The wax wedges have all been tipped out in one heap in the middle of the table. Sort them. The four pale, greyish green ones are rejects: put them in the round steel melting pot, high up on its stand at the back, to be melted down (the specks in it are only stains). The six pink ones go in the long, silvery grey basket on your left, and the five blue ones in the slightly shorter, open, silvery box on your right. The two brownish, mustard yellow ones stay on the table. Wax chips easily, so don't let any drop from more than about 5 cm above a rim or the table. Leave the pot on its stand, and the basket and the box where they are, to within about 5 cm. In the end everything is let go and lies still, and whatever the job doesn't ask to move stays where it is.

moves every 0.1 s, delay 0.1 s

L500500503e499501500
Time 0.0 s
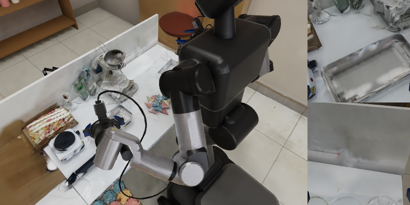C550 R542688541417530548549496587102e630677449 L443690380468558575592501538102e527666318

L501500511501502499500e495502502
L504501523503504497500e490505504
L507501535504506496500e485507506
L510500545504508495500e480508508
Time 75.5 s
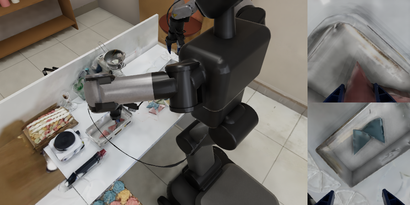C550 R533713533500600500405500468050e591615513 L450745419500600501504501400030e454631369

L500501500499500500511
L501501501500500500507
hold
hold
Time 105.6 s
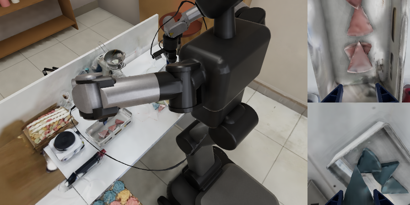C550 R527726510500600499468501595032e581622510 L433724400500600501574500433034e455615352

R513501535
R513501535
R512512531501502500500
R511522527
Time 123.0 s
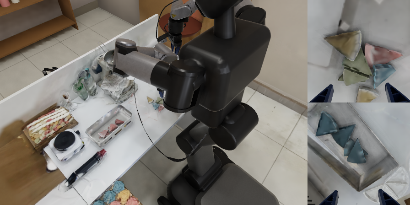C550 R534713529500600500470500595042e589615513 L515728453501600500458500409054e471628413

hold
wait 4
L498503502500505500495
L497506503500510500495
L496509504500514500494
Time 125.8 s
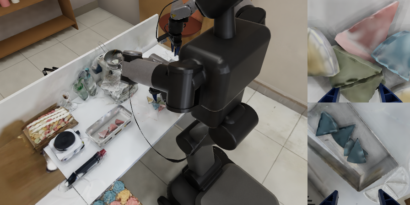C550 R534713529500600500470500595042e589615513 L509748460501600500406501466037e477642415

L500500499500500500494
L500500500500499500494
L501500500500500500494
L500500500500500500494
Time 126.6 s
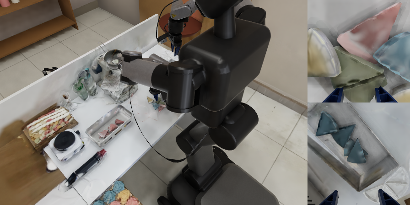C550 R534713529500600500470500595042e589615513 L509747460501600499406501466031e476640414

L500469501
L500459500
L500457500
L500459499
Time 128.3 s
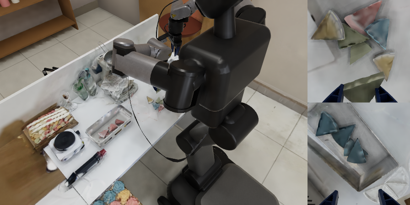C550 R534713529500600500470500595042e589615513 L505722460500600501413500451031e469625411

L483473509503481501500
L483473509503481501500
L484473509503482500500
L484473509503481500500
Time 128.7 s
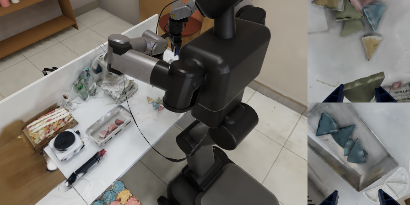C550 R534713529500600500470500595042e589615513 L498711463498600504430501429031e466619408

L483473509503481500500e497476495
L483472509503481500500e498475495
L480472509503481501500
L481474508503481501500
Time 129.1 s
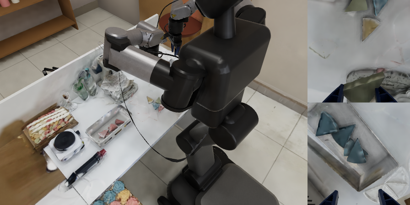C550 R534713529500600500470500595042e589615513 L491701466496600507453504412031e465611406

L482473510504481500500
L482473509504481500500
L482472509504481500500e501477494
L483473509504481499500e503476495
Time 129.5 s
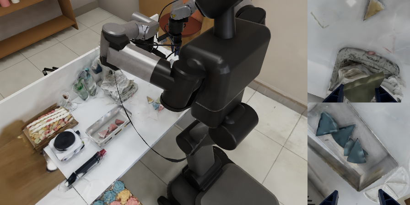C550 R534713529500600500470500595042e589615513 L484690469494599510480509402031e464605403

L480473509504481500500
L480473509504481500500
L481474509504481499500
L481474510504481498500
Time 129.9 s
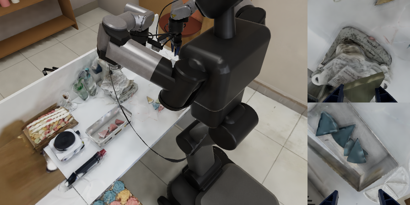C550 R534713529500600500470500595042e589615513 L477679472492599513508514401031e465598402

L478477510504481498500e505484498
L476478512505481499500e506484499
L478485509503485500500
L484492506502490499500
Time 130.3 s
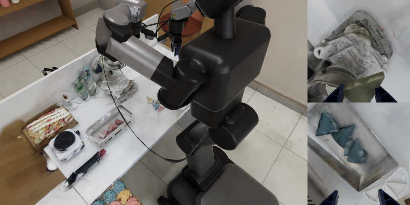C550 R534713529500600500470500595042e589615513 L468671476490598516533519407031e466594401

L487496505502491499500
L487497506502491499500
L490498504501493500500
L491501504501493500500
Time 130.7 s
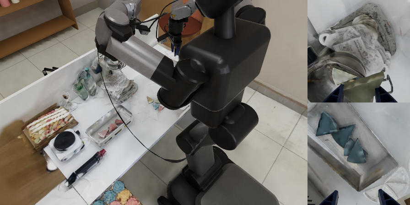C550 R534713529500600500470500595042e589615513 L463669478489598518544521413031e466594401

L489502505501493499500
L486502506502492499500
L486503506502491499500e503499504
L491503504501493499500e503498504
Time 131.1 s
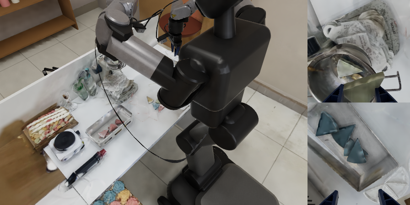C550 R534713529500600500470500595042e589615513 L458670480489598519554522419031e467594402

L490502504501493500500
L489504506502493499500
L487505506502492499500
L487507505502491499500
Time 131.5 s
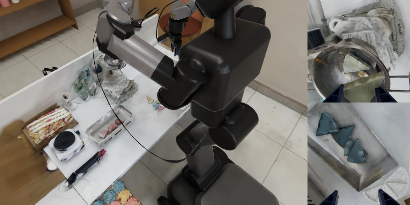C550 R534713529500600500470500595042e589615513 L453671482487597520562524425031e467595403

L491505504501494499500
L492508503500496499500
L492511503501496499500
L492514503501495499500
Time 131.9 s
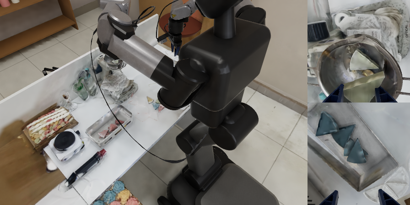C550 R534713529500600500470500595042e589615513 L450673483487597521568524431031e468597405

L491514503500495499500
L491513504500496500500
L493511503501497500500
L495512502
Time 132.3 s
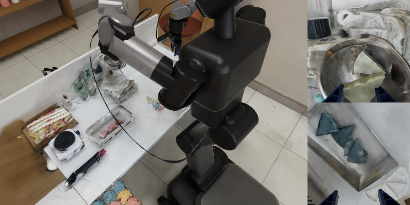C550 R534713529500600500470500595042e589615513 L446677485486597522572525435031e467600407

L496514501
L496516500
L497517501
L497514501
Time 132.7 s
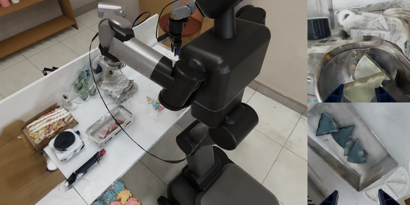C550 R534713529500600500470500595042e589615513 L445683485486597522573525436031e467603407

L499508500499500500514
L499503500499500500511
L500502500500500500506
L501502500
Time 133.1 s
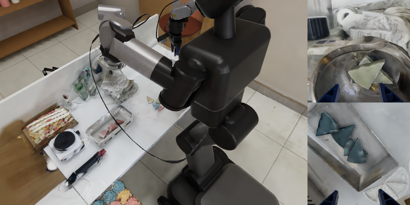C550 R534713529500600500470500595042e589615513 L444684486486597522573525436041e467604408

L501502499
L499502499
L501490498
L502478498
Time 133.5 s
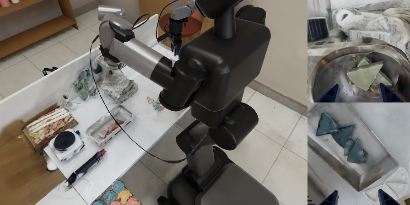C550 R534713529500600500470500595042e589615513 L444684485486597521573524436041e467602407

L513465495
L524460490
L531459486
L533461484
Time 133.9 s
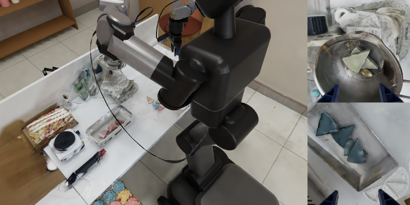C550 R534713529500600500470500595042e589615513 L452670480486597521574524437041e467594402

L535463484
L535463483
L533464484
L531466485
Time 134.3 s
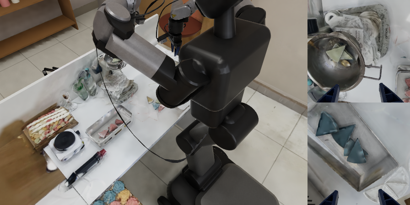C550 R534713529500600500470500595042e589615513 L465656473486597521573524436041e468585395

L518479493
L506492499
hold
hold
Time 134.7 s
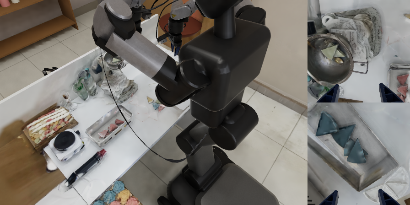C550 R534713529500600500470500595042e589615513 L470651471486597521573524436041e469584395

L502518502498501500500e499506508
L511566504493502501500e499524526
L530624497487504501500e500550546
L559660480484510497500e503572553
L546602480490508496500e503548531
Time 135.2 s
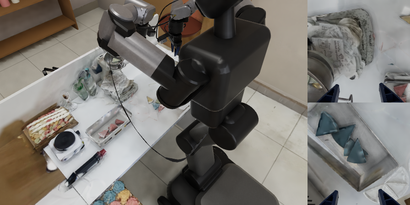C550 R534713529500600500470500595042e589615513 L481692471486599510569517429041e470597406

L559591468491509493500e507549524
L575593465494510490500e512557524
L575582454491511489500e513552518
L532531479496504495500e505521506
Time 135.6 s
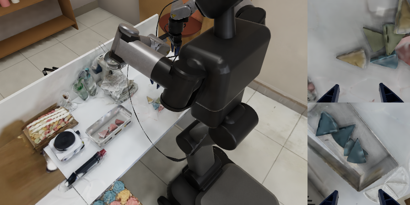C550 R534713529500600500470500595042e589615513 L507726457499600501560501420041e472616416

L507506496
hold
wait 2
L502506499501504502495
L503511497502507504495
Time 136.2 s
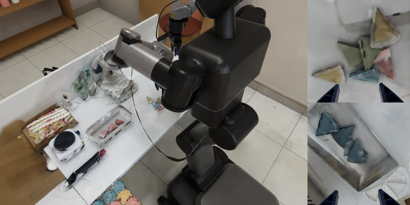C550 R534713529500600500470500595042e589615513 L508728457499600501559502419040e474621418

L505510495501506504500
L505510495500506504500e501519499
L504512496501508505500e501524498
L508515495501508504500
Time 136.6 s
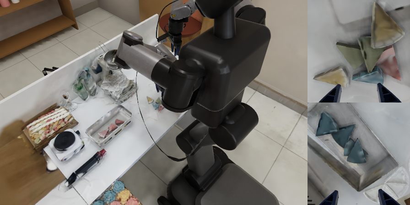C550 R534713529500600500470500595042e589615513 L508733455491600503550507414037e476624419

L507512495500507503500
L504512495500507504500
L502514497501507506500e505522499
L503515496500508506500e505526497
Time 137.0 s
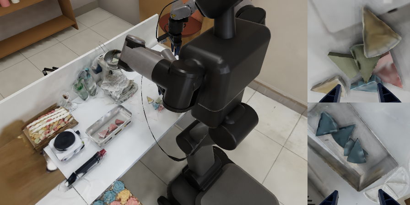C550 R534713529500600500470500595042e589615513 L510738454484599506540512409037e478630420

L505511497500505503500
L503510500
L499513500500501501500
L499515498e501520493
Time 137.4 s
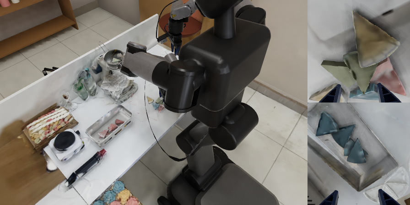C550 R534713529500600500470500595042e589615513 L510743454482598507535513407037e480637419

L500510499e499518491
L501509499
L498509502
L499507501500501500495
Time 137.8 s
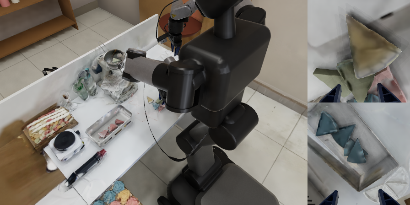C550 R534713529500600500470500595042e589615513 L510747454482598507535513407037e480642417

L500503500500501500495e500506497
L501501500500500500494e499504497
L501500500500500500494
L500499501500500500494
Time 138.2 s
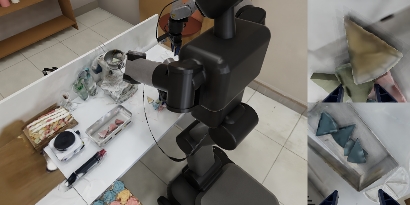C550 R534713529500600500470500595042e589615513 L510748453481598507534513407029e480644417

L500499501500500500494
L500499501500500500494
L500500501500500500494
L500500501500500500494
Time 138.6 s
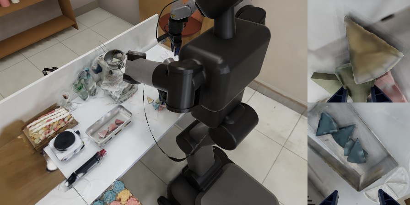C550 R534713529500600500470500595042e589615513 L510748454482598507534513407021e480644417

L500500500500500500494
L501500500500500500494
L501500500500500500495
L501500500500500500495
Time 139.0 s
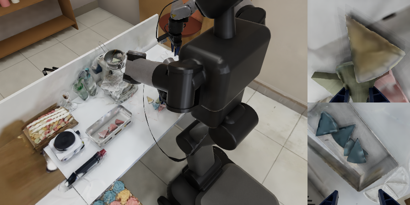C550 R534713529500600500470500595042e589615513 L510748454481598507534513407019e480643416

L497492499500500500507
L493485498
L495471498499500494500
L500460498497500489500
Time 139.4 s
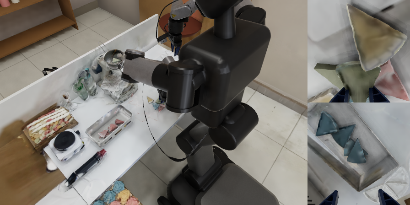C550 R534713529500600500470500595042e589615513 L509742452485599505534510406019e476639415

L499456502497499488500
L498458502497499488500
L497476502499499493500
L498492502
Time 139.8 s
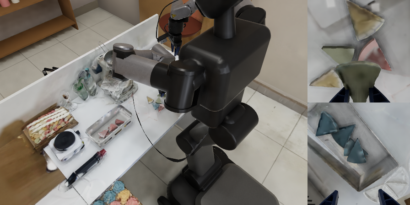C550 R534713529500600500470500595042e589615513 L508727453500600501536501407019e469631410

hold
hold
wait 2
L491488503501494500500
L483475508502488501500
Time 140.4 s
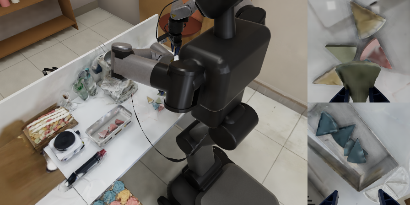C550 R534713529500600500470500595042e589615513 L508726452501600501539501408019e467628409

L476465513503484502500
L475461514503483502500
L473460514504482502500e493466492
L474460515505482501500e494464491
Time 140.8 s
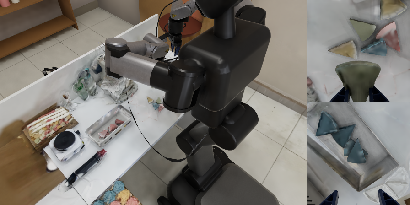C550 R534713529500600500470500595042e589615513 L498711457498600505561505421019e464619405

L472460514505482502500
L472460513504481501500
L473459514504481501500
L473459515505482501500e500471491
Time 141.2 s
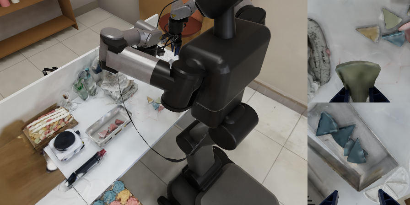C550 R534713529500600500470500595042e589615513 L487695462494599509580510440019e462608401

L473460515505482500500e502469491
L471460514505481501500
L470462514505481501500
L470464515505482500500
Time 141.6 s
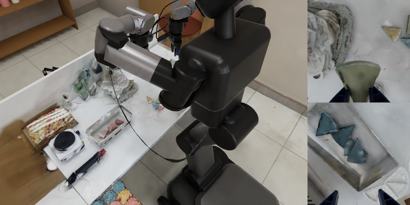C550 R534713529500600500470500595042e589615513 L476680467491599513592513464019e463599398

L476475512504487500500
L484487508503492500500e504486498
L488493506502494499500e505487499
L484492505502494500500
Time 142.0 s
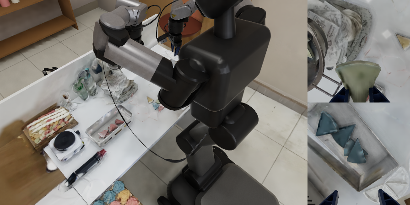C550 R534713529500600500470500595042e589615513 L469673471490598517597514478019e464595397

L485493505502494500500
L487494506501494500500
L490495505501495500500
L490498505501495500500
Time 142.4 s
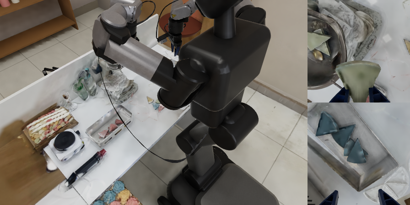C550 R534713529500600500470500595042e589615513 L464670473489598518598514486019e464593397

L488501505501495500500
L487502506501494500500e503497503
L487503506502494499500e503498504
L486501506502494500500
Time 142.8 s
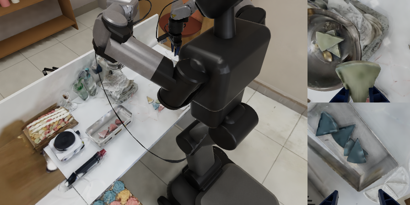C550 R534713529500600500470500595042e589615513 L459671475488597519599513494019e465594399

L486502506501494500500
L489502505501496500500
L490506504501497500500
L489508504501497500500
